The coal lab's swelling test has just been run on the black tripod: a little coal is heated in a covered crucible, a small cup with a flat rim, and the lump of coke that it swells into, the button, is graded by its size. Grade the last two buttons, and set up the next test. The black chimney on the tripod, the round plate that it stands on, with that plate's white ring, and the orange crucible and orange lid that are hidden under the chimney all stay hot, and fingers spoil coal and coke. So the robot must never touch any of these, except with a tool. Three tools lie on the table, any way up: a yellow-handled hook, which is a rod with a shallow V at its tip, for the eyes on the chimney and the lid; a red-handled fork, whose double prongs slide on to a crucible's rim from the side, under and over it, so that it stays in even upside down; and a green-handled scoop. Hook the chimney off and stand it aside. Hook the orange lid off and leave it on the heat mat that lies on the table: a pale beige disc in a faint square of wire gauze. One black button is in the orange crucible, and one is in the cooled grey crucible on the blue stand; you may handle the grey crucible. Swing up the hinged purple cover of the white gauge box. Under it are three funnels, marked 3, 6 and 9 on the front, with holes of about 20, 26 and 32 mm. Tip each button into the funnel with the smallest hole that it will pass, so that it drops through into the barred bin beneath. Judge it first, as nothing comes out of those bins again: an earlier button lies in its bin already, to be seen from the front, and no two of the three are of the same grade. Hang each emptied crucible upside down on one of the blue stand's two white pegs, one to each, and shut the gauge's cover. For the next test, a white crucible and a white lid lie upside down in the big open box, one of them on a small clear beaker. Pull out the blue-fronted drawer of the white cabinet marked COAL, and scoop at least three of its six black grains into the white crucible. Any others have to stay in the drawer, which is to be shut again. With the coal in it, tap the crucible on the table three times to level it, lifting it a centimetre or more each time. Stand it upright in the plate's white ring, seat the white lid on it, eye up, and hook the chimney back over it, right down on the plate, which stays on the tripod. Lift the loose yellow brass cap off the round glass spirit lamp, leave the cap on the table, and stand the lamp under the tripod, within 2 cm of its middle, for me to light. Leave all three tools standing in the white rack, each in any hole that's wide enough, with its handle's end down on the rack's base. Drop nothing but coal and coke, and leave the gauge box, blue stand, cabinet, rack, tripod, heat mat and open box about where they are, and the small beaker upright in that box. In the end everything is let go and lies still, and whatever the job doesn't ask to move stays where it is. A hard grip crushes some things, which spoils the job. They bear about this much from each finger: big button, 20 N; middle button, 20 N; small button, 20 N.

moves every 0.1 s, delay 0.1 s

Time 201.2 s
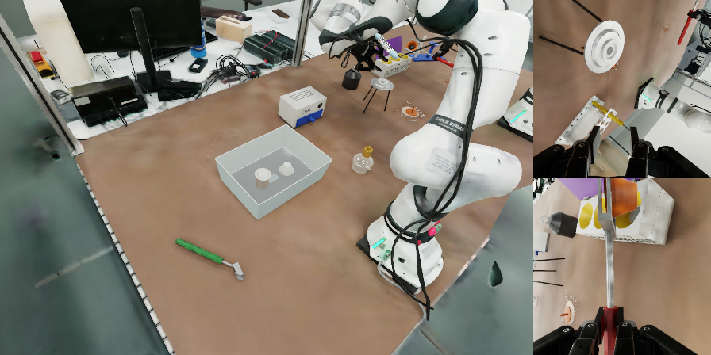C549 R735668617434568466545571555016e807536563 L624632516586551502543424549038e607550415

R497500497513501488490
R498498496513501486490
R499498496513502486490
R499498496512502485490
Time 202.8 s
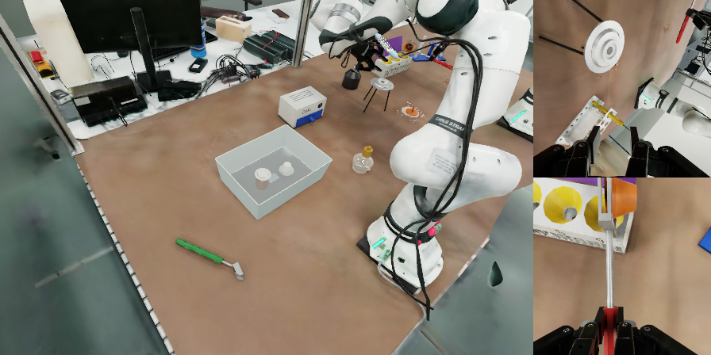C549 R732670617478596516568504574016e799529544 L624632516586551502543424549038e607550415

R496496499514504489490
R496496499514504489490
R496496500514503489490
R497496503514503488490
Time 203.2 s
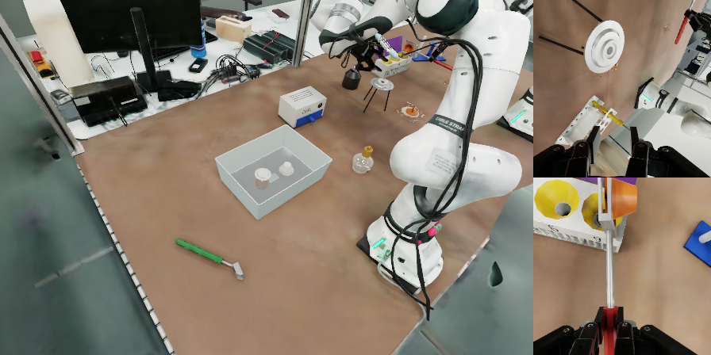C549 R731671615490595530568484571016e798529542 L624632516586551502543424549038e607550415

R496495506515504487490
R496495508516504487490
R495495509516503487490
R494496510516503488490
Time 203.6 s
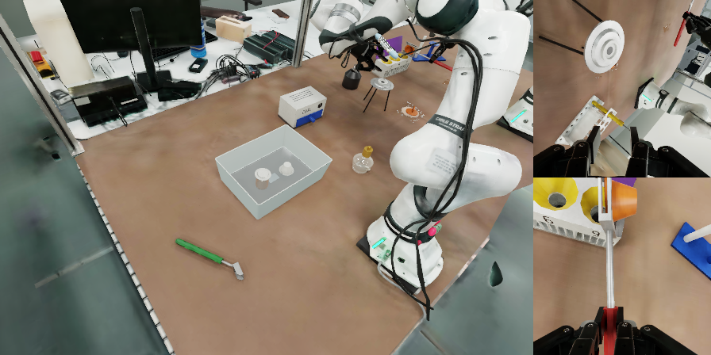C549 R731670613502591540567469568016e796529541 L624632516586551502543424549038e607550415

R493498510517503488490
R491500510517503488490
R489502509517503488490
R488504509517502488490
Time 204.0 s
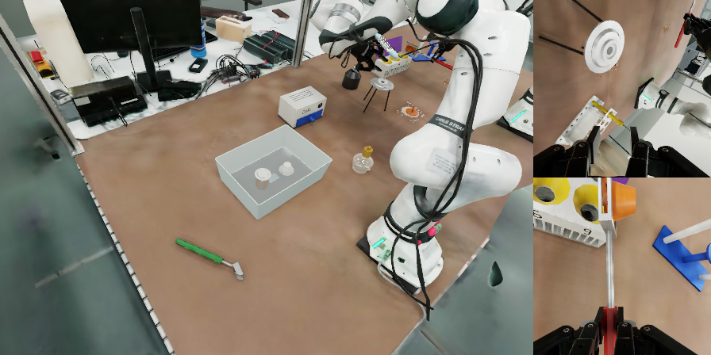C549 R732668613516583554562449560016e792530539 L624632516586551502543424549038e607550415

R487505510517502488490
R487506511517502488490
R486505511517502489490
R485505511517501489490
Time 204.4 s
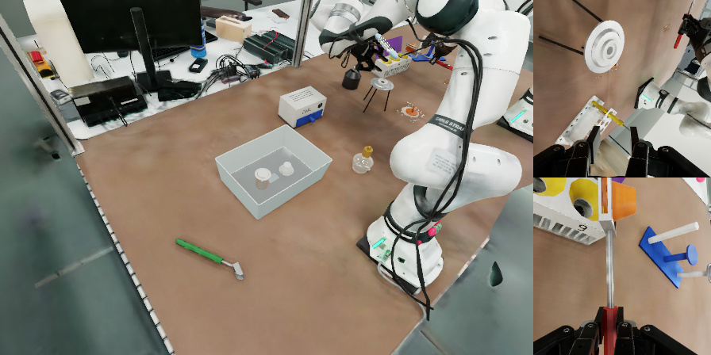C549 R732669612526574562556436552016e787531540 L624632516586551502543424549038e607550415

R485505510518501489490
R485505510514501493490
R485504511510500496490
R486503512507500499490
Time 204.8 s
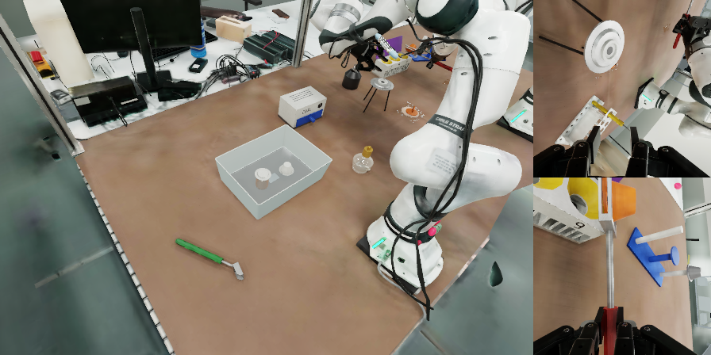C549 R732670611535563570549425544016e780535542 L624632516586551502543424549038e607550415

R489500513506500500490
R490499512506499501490
R490500511506499501490
R491500511506499501490
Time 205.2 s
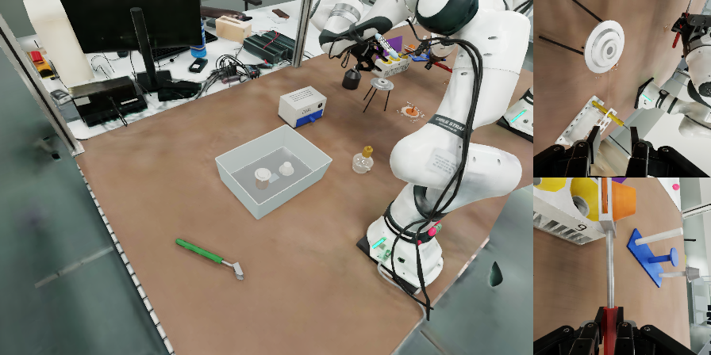C549 R731670612535562570548424543016e778536542 L624632516586551502543424549038e607550415

R491500510505500501490
R491500510505500501490
R491500510505500501490
R491501510505500501490
R491501510505500501490
R491501510505500501490
R491501510505500501490
R491501510505500501490
R492501509505500501490
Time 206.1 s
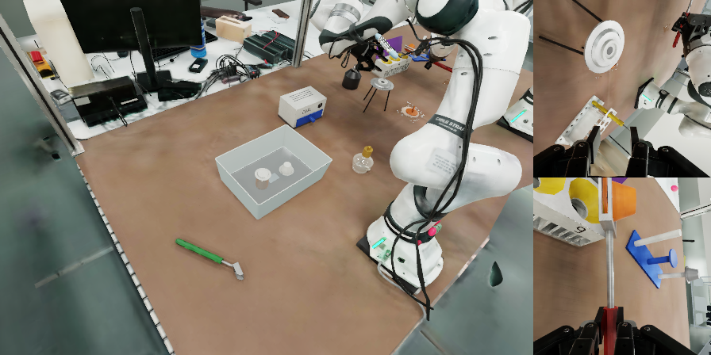C549 R730670613535561572549423541017e777536543 L624632516586551502543424549038e607550415

R494502506503500500490
R496502503
R497501501
R498499500
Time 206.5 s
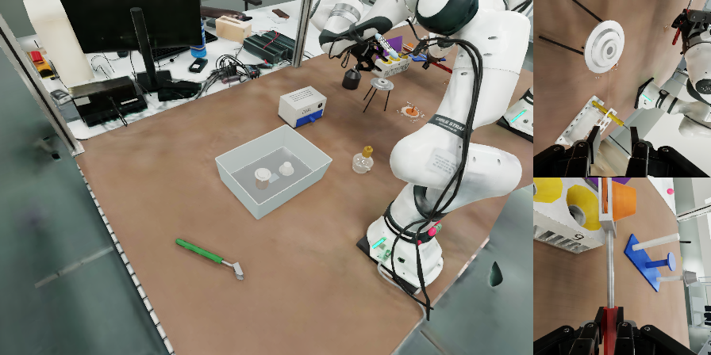C549 R729671615535559572549422540017e776537544 L624632516586551502543424549038e607550415

R499498500
R499498499
R499498499
R499498499
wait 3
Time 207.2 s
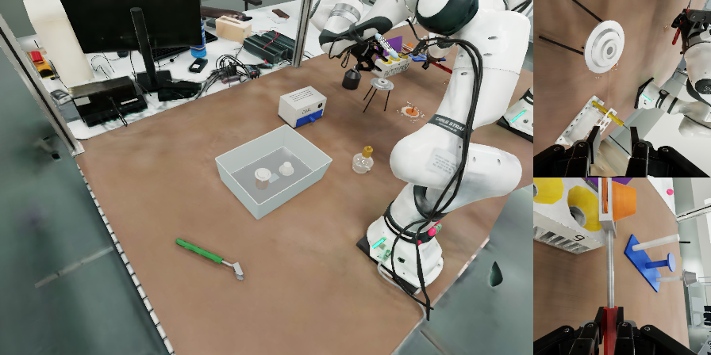C549 R729670615535559573549422540017e776538544 L624632516586551502543424549038e607550415

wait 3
R501485501
R501470501
R513460512504501496490
R526455522507502491490
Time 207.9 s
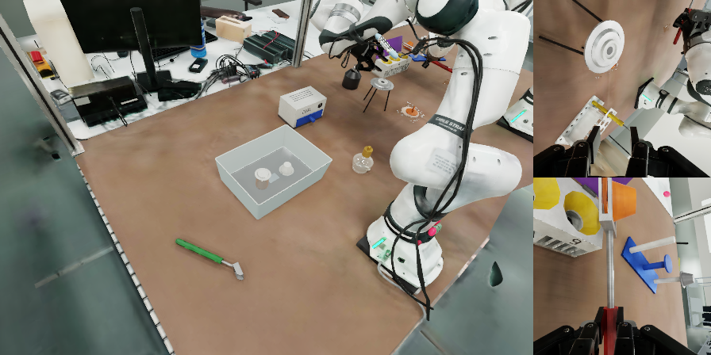C549 R728667616535557574549421538017e776537543 L624632516586551502543424549038e607550415

R536465529509503488490
R541478533509503486490
R543489535508504486490
R533498525504503489490
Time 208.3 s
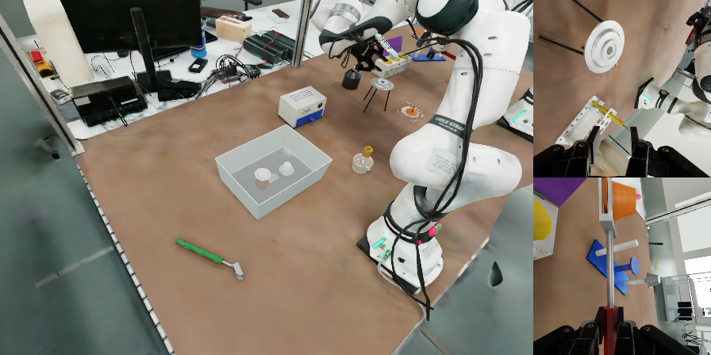C549 R738655625544542579541412524017e778536542 L624632516586551502543424549038e607550415

R532502526504503489490
R532503528506503488490
R535501533508504486490
R527504526505504490490
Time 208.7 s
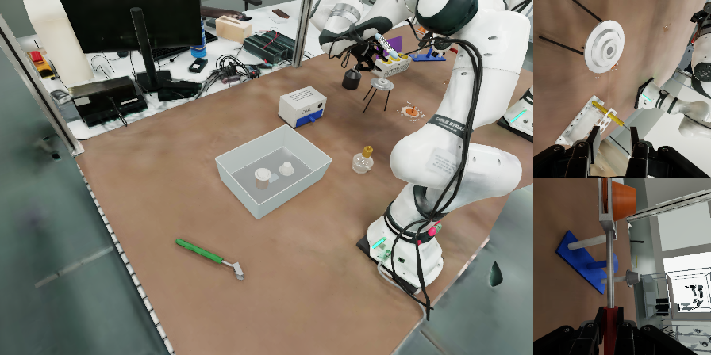C549 R746654631550532581532407518017e777537545 L624632516586551502543424549038e607550415

R527505528506505490490
R529504531507505489490
R534503535508505487490
R528505528505504490490
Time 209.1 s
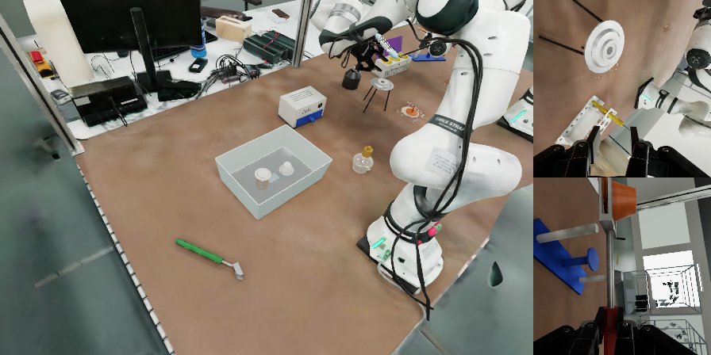C549 R754653639555520581522403508017e773541549 L624632516586551502543424549038e607550415

R527509526505505491490
R524510523505504492490
R523509522505504492490
R522510521504504492490
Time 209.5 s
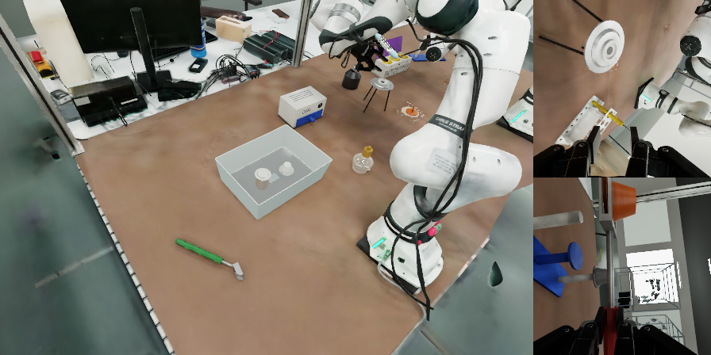C549 R761653646559508580513401501017e769546553 L624632516586551502543424549038e607550415

R520510518503504493490
R515508514501503495490
R511510509500502497490
R508512506
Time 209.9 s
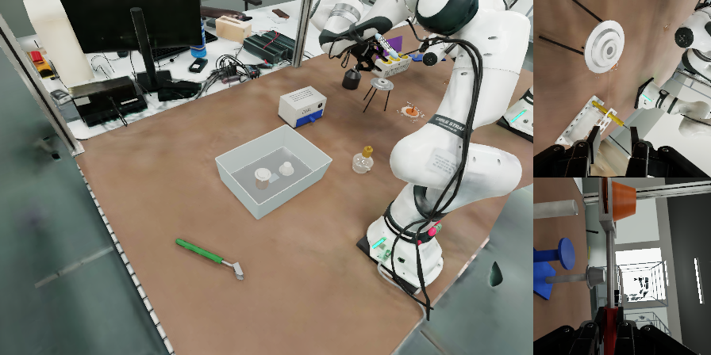C549 R765655651561501579507400497017e766550557 L624632516586551502543424549038e607550415

R508513504
R508514504
R508515504
R509515504
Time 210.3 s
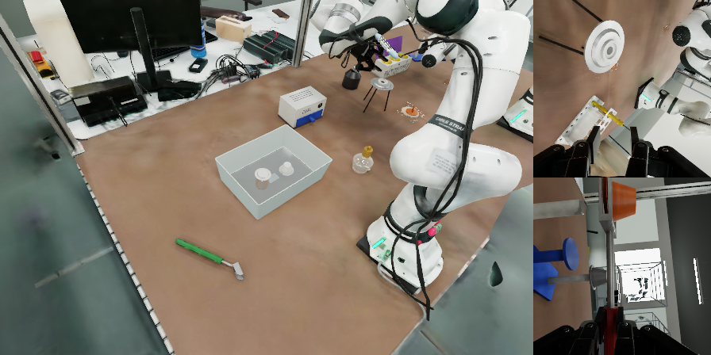C549 R764657651561501579506400496017e765552558 L624632516586551502543424549038e607550415

R509512504
R509510504e495507503
R508507504e496505502
R508505503
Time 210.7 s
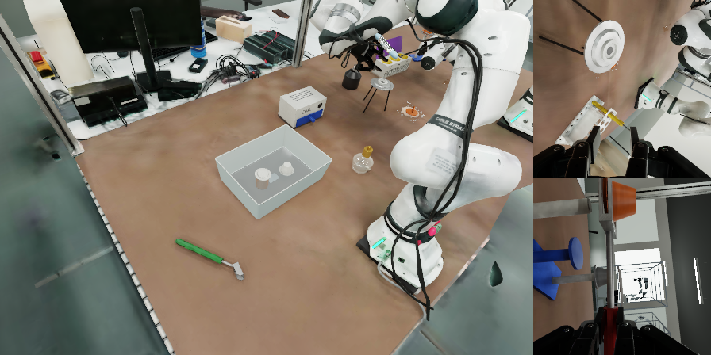C549 R765659651561501579506400496017e764553559 L624632516586551502543424549038e607550415

R506505502
R506506501
R505506501
R506506501
R506506501
R506506501
R506506501
R506506501
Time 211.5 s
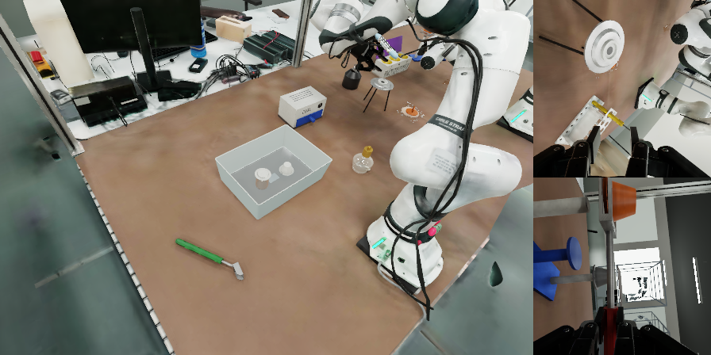C549 R765659652561500579506400496017e764554559 L624632516586551502543424549038e607550415

R505506500
R504505500
R502503499
R501502498
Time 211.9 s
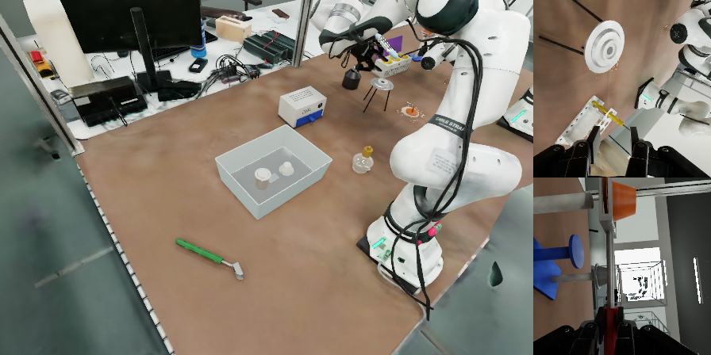C549 R767660652562501579506400497017e764554559 L624632516586551502543424549038e607550415

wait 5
R501500499
R501500499
R501500499
hold
R501505498
R500510498
R500514498499501499490
R499517498
R499517499499500499490
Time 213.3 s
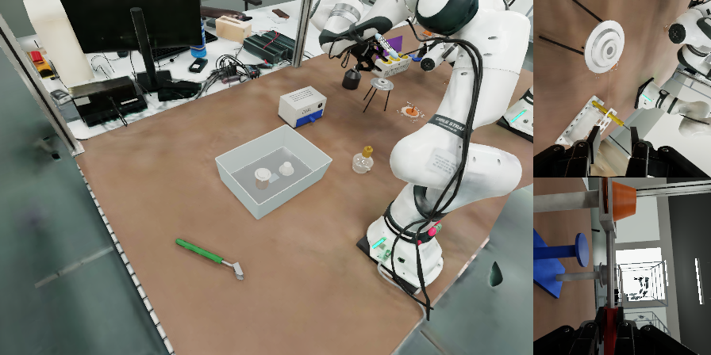C549 R767662652562502579505400498017e763555559 L624632516586551502543424549038e607550415

R499516499
R499513499
R499511499
R499510499
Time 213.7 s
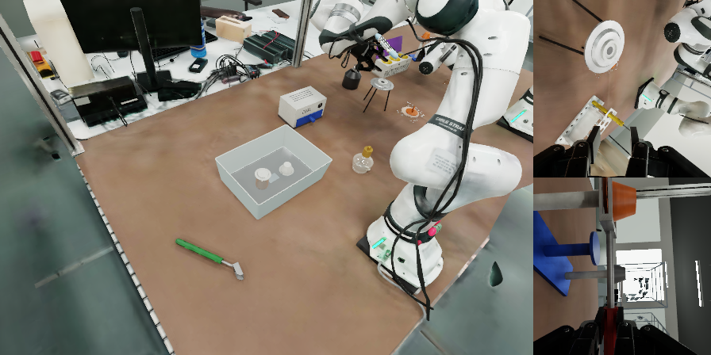C549 R766667652561502579504400499017e761558561 L624632516586551502543424549038e607550415

R499510499
R499509499
R499507499
R500505499
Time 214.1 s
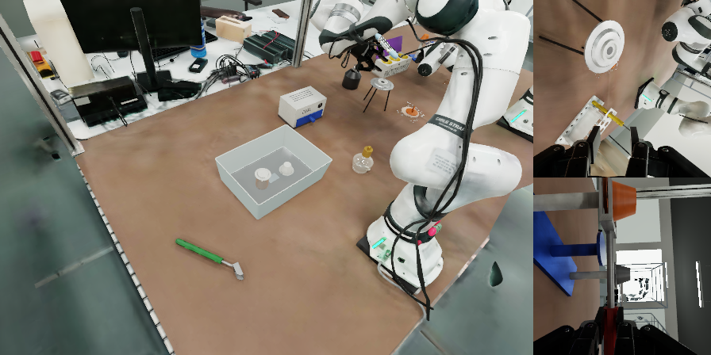C549 R766669652561502579503400500017e760560561 L624632516586551502543424549038e607550415

R500503499
R500502499
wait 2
R501501498
R501501498
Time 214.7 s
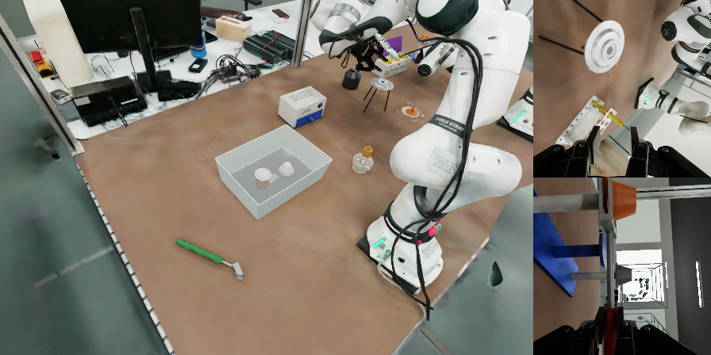C549 R766670652561502579503400500017e759561561 L624632516586551502543424549038e607550415

R501501498
R501501498
R501501498
R501501498
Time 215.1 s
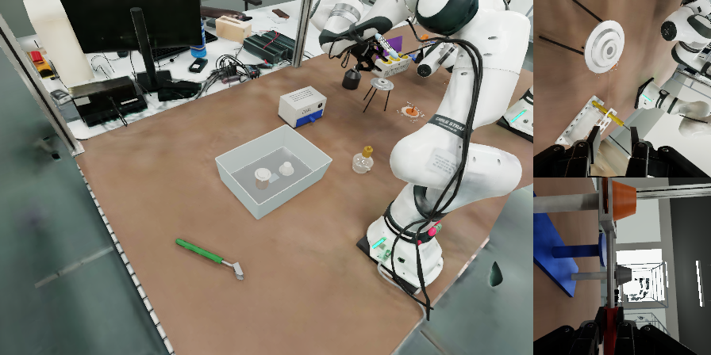C549 R766670652561502579504400499017e759561561 L624632516586551502543424549038e607550415

hold
hold
hold
hold
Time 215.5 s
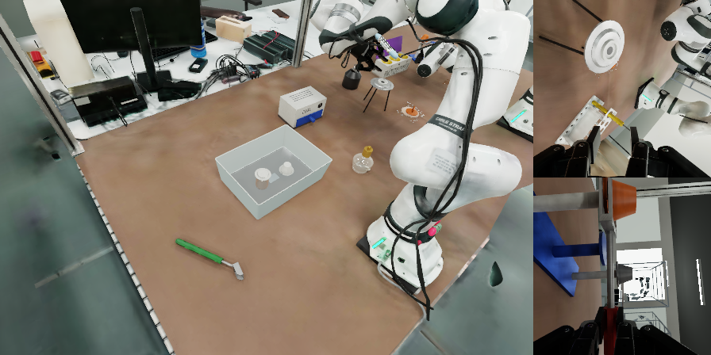C549 R766670651562502579505400499017e759561562 L624632516586551502543424549038e608549414

hold
R501500497 L514494504502497499500
R504500495 L527488507504494497500
R506499494 L540483510506491496500
R508499492 L549477503504487494500
R509499490 L552475494501485493500
R509498490 L549474486499484493500
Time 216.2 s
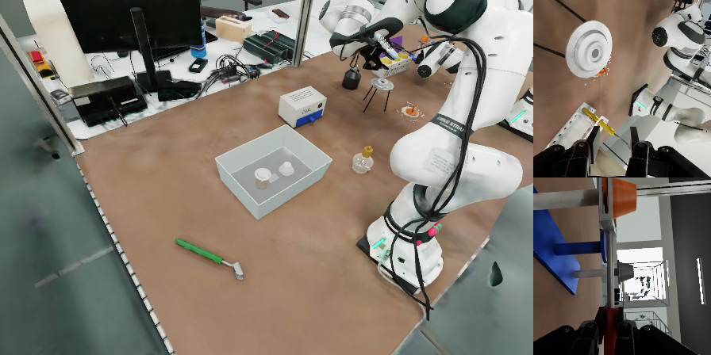C549 R767671650562502579505400499017e759561561 L635631519586550511539423550038e611545409

R510497489 L546475477495482494500
R511496488 L544476472492480494500
R510496488 L535479474493484495500
R511495487 L533480470491484495500
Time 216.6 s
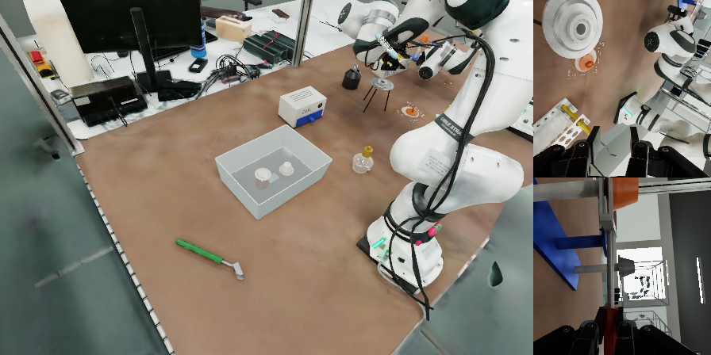C549 R769672649562502579505400498016e759561561 L646628515584550520530425559038e614538400

R512494486 L532482469488482495500
R513494485 L532483467486480496500
R513493484 L535483463484480497500
R513493483 L534482460484481497500
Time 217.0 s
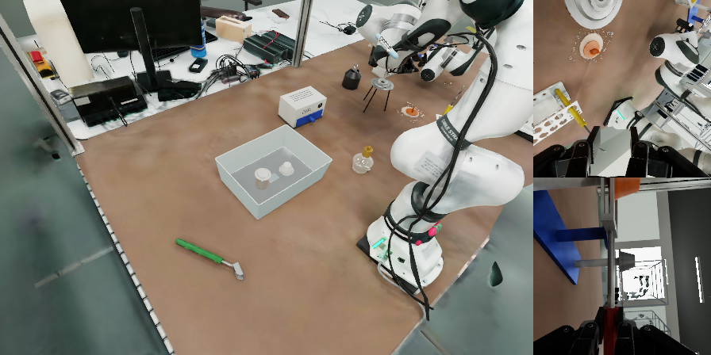C549 R771672646562501579505400497017e759561561 L656626507580553528517436575038e613530386

R513493483 L532483458484481498500
R513492483 L527485457483482499500
R513492483 L525487455483482500500
R514490483 L523487454482483501500
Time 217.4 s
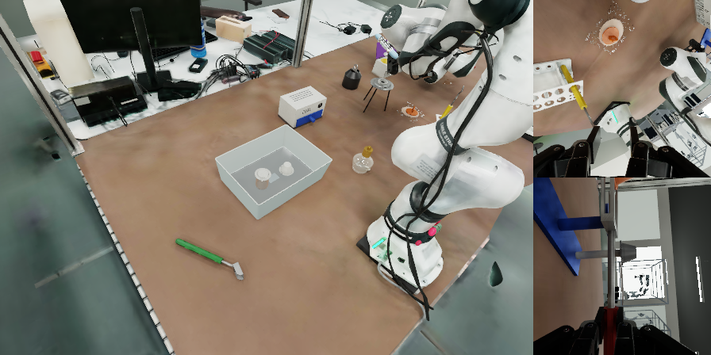C549 R774673643562501578505400498017e759560560 L664625498575558532502450586038e610526375

R514489483 L522488454483484501500
R511474486 L521487455483484502500
R508459489 L521488456483484502500
R505456477501497503490 L514488468489489501500
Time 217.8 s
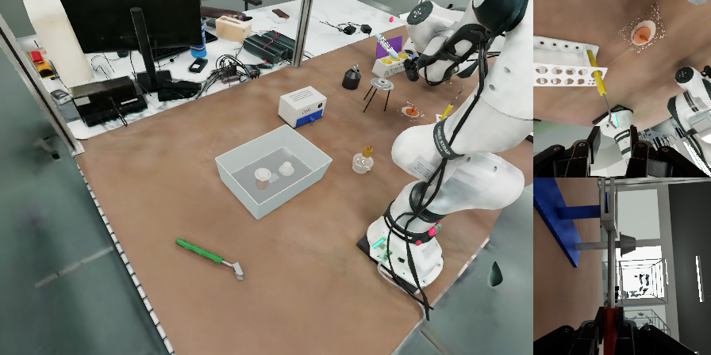C549 R777672640562501578504400498017e760558559 L671624486568567531488468594038e606525365

R504459465501494507490 L508489479495494500500
R504466456501493508490 L501490489
R505474449502491510490 L498492495
R506479447503490511490 L498492497
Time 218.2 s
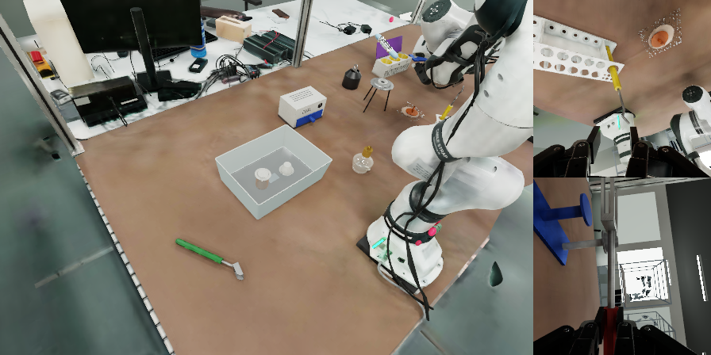C549 R776663630558503581512401495017e766548552 L674624480565569531481476595038e604524360

R506483446503490512490 L499491497
R506486459502492510490 L499491498
R505486460502492510490 L499491498
R504487459503492511490 L499491498
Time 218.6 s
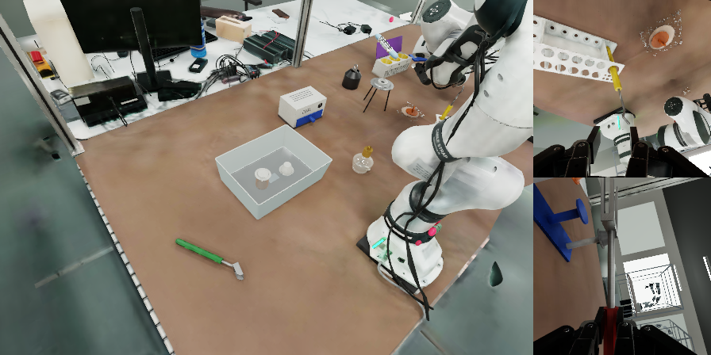C549 R776661618552505585521402493017e769542545 L674624480565569531481476595038e604524360

R503487453503491512490 L499491498
R502488462502492510490 L499491498
R500486460502491510490 L499491497
R499485459503491511490 L500493497
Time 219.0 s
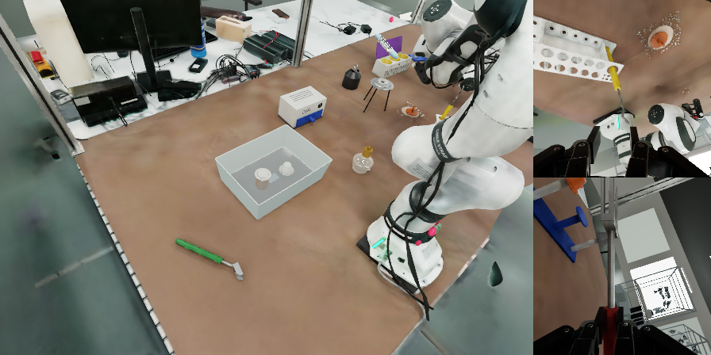C549 R776660606545507589531405491017e772538538 L674623480565569531481475595038e604524360

R498485455503490513490 L499496497
R498486464502491510490 L499499498
R497485463502490510490
R496484462503490511490
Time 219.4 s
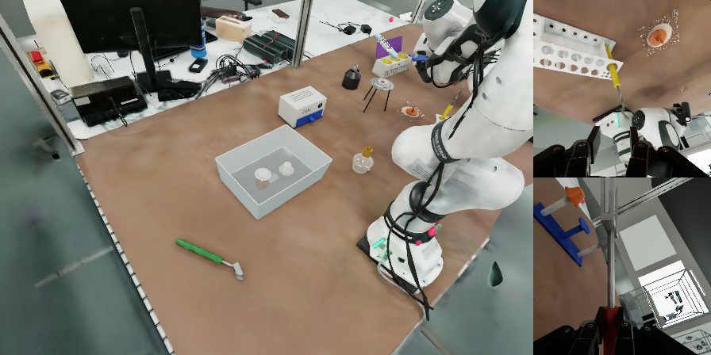C549 R775659594538508592541409491017e774535531 L674621479565569531481475595038e603524358

R494484457503490512490
R495485466503491510490
R492484466503490510490
R491483465503490511490
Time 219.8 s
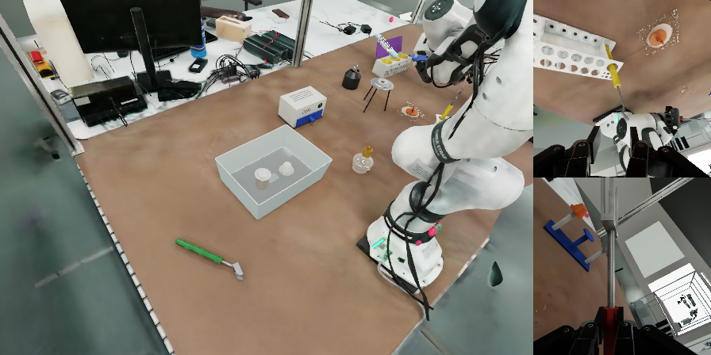C549 R772657582530509595551414492017e777533524 L674622479565569531481475595038e603524358

R489482461504489512490
R491483469503490509490
R489482469504490509490
R487482468504490510490
